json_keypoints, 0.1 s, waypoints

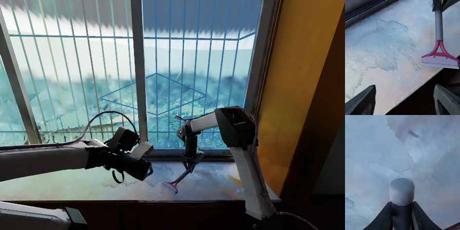R 348 -107 56, -1 0 -100, -67 -74 1, 17. L 227 102 160, 58 -43 -69, -59 -81 0, 58. Camera -254 5 552, 95 -3 -31, -2 -100 2
{"right": {"points": [349.7, -106.1, 175.6, 360.7, -93.0, 55.4, 335.7, -120.2, 55.8]}, "left": {"points": [157.2, 152.9, 243.1, 203.5, 70.2, 159.8, 249.7, 133.1, 159.6]}}

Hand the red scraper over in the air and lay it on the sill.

{"right": {"points": [341.3, -49.8, 203.7, 346.8, -42.9, 83.6, 333.0, -57.4, 83.8]}, "left": {"points": [161.4, 149.0, 226.3, 208.9, 68.5, 141.6, 253.4, 132.3, 141.7]}}
